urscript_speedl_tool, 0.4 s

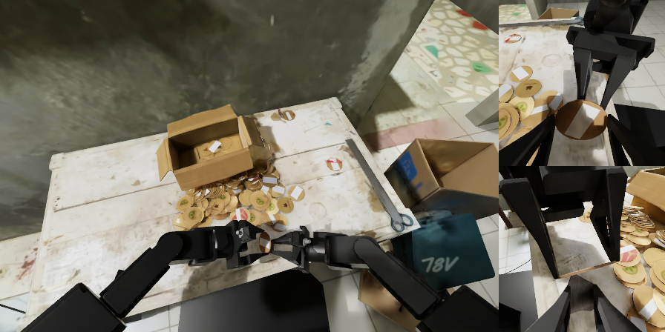R 65 617 103, -90 41 13, 15 1 99, 22. L 35 594 110, 87 47 14, 16 0 -99, 54. Base. Camera 688, 0 87 49, 100 -1 0

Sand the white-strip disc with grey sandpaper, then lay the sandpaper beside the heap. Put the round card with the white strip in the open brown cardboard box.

speedl(in_tool([0.014, 0.040, 0.010, 0.00, 0.00, -0.02]), a=5) # right
rq_move(215) # right
speedl(in_tool([0.004, 0.000, 0.000, 0.00, 0.00, 0.01]), a=5) # left
rq_move(131) # left
set_base([0.000, 0.000, 0.000])
